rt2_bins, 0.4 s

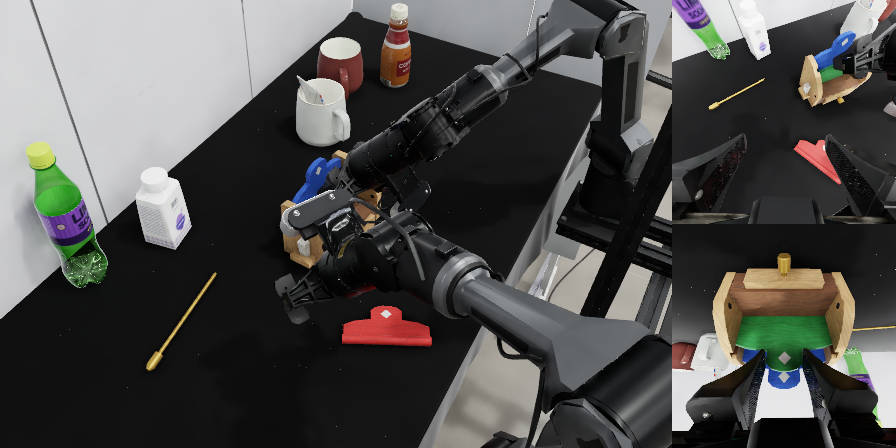R 351 -12 106, 64 -6 -77, 8 100 -1, 44. L 264 179 142, 52 -27 -81, -47 -88 0, 99. Camera -2 635 787, 33 -61 -72, -88 -48 0

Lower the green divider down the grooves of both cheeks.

0 127 129 130 128 127 129 101 135 130 127 138 128 122 10
